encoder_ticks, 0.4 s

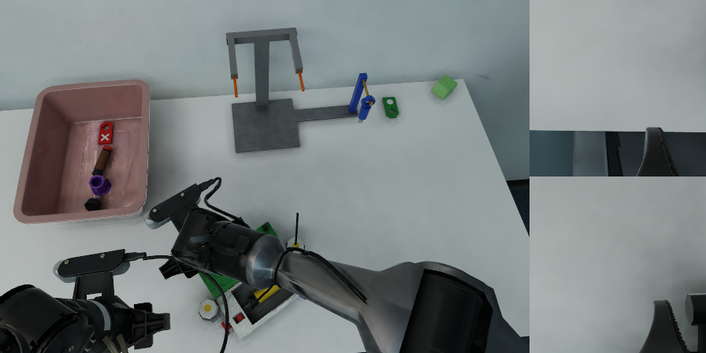R joints 58 124 -95 -10 53 34, 285 82 68, 23 12 -96, 48 -88 0, 40. L joints -35 69 -41 -1 58 -38, 166 179 131, 10 -9 -99, 0 -100 9, 40. Camera 95 1 703, 45 -5 -89, -12 -99 0
2704,3455,966,1937,2647,2433,40,1652,2836,1580,2041,2705,1621,40

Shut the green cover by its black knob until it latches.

2697,3464,968,1938,2625,2426,40,1652,2836,1580,2041,2705,1621,40
